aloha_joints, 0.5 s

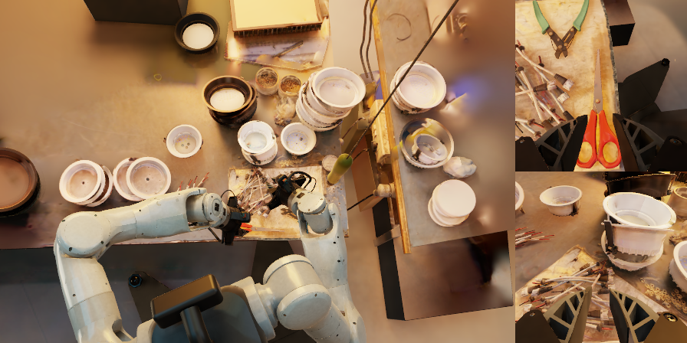R joints -123 -75 119 -127 -1 44 43, 331 -301 96, 69 23 -68, 31 -95 -1, 18. L joints 1 -88 32 -93 -61 27 -24, 242 -170 66, -22 -41 -89, -89 46 1, 27. Camera 5 -115 1377, 28 -12 -95, -39 -92 0
[0.017, -1.530, 0.555, -1.621, -1.065, 0.468, -0.418, 0.34, -2.147, -1.310, 2.072, -2.224, -0.024, 0.775, 0.758, 0.23]

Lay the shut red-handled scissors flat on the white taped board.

[-0.004, -1.513, 0.541, -1.641, -1.071, 0.472, -0.420, 0.35, -2.147, -1.310, 2.072, -2.224, -0.024, 0.775, 0.758, 0.21]
